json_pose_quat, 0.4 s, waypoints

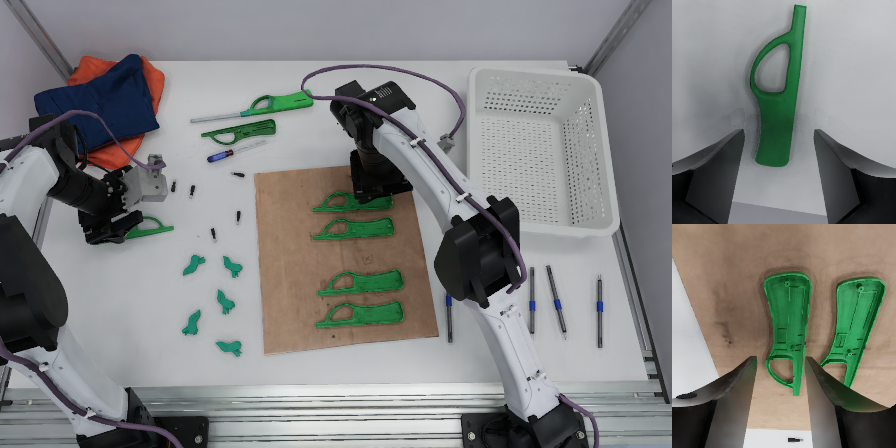R 432 -60 59, 4 -20 -98, -100 -4 -3, 42. L 367 402 43, 8 -31 -95, -96 -26 0, 54. Camera 10 10 870, 39 -2 -92, -1 -100 1
{"right": {"position": [0.432, -0.060, 0.059], "rotation": [0.060, 0.718, -0.689, 0.082], "gripper": 0.042}, "left": {"position": [0.367, 0.402, 0.043], "rotation": [0.098, 0.785, -0.599, 0.128], "gripper": 0.054}}

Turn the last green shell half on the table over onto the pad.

{"right": {"position": [0.414, -0.077, 0.069], "rotation": [0.065, 0.752, -0.652, 0.072], "gripper": 0.040}, "left": {"position": [0.366, 0.398, 0.043], "rotation": [0.117, 0.780, -0.598, 0.139]}}
